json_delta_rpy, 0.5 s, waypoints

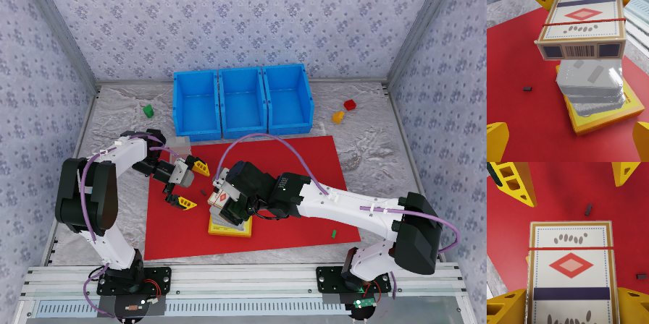R 173 30 154, 29 51 -81, 87 -49 0, 59. L 232 125 114, -24 -84 -48, -92 35 -15, 91. Camera -169 -5 950, 50 0 -86, -1 -100 -1

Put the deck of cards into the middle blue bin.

{"right": {"position": {"x": 0.2, "y": 0.0, "z": 9.7}, "rotation": {"roll": 1.1, "pitch": -0.6, "yaw": 0.6}, "grip": 0.58}, "left": {"position": {"x": -0.1, "y": 0.0, "z": 0.0}, "grip": 0.95}}
